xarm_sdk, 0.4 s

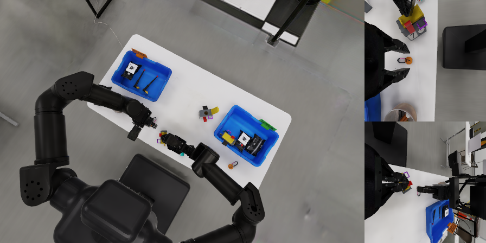R 315 62 92, -2 72 -70, 100 4 1, 0. L 343 185 35, 0 -1 -100, -3 100 -1, 52. Camera 292 -82 1152, 15 9 -98, 52 -85 0
right.set_servo_cartesian([314.8, 61.7, 92.0, 179.4, -45.9, 92.5])
right.set_gripper_position(0)
left.set_servo_cartesian([343.0, 185.2, 34.8, -179.7, 0.0, -178.2])
left.set_gripper_position(427)

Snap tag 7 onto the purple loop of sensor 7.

right.set_servo_cartesian([312.5, 58.0, 86.3, 180.0, -45.1, 91.9])
left.set_servo_cartesian([344.6, 185.4, 18.5, -180.1, -0.2, -178.6])
left.set_gripper_position(424)
